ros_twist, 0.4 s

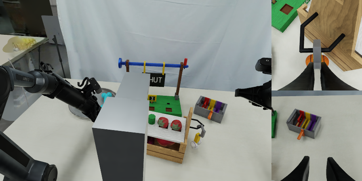R 289 -294 265, 74 -4 -67, -5 -100 0, 21. L 285 204 122, 39 -49 -78, -78 -63 1, 7. Camera -176 -22 566, 81 17 -56, 20 -98 0

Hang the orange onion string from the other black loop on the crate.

right_twist: {linear: {x: 0.000, y: 0.000, z: 0.000}, angular: {x: 0.00, y: 0.00, z: 0.00}}
right_gripper: {position: 0.022}
left_twist: {linear: {x: 0.001, y: 0.001, z: 0.000}, angular: {x: -0.01, y: 0.00, z: 0.00}}
left_gripper: {position: 0.022}
